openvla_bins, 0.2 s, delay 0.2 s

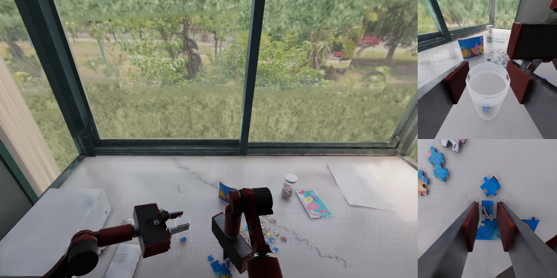R 68 410 676, 0 85 52, 51 45 -73, 22. L -92 281 683, 84 3 54, 47 46 -75, 49. Base. Camera 723, 0 -85 -52

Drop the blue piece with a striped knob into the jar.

129 128 129 129 128 128 58 128 128 128 128 128 128 107 128 128 128
